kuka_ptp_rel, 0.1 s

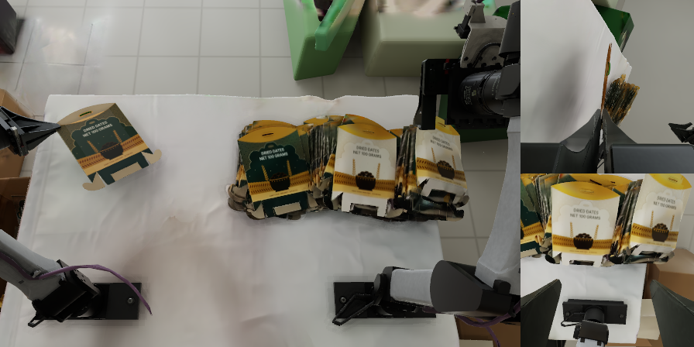R joints -10 84 110 -87 -6 -10, 274 -346 325, 49 2 -87, 3 -100 -1, 87. L joints 41 116 71 -33 66 -17, 367 414 100, 66 -64 -40, 33 -23 91, 2. Camera -32 -33 898, 34 -2 -94, 0 -100 2

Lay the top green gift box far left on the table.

L: PTP_REL {A1 1.05, A2 2.29, A3 2.28, A4 -2.24, A5 0.14, A6 2.39}
L: GRIP(0.0)
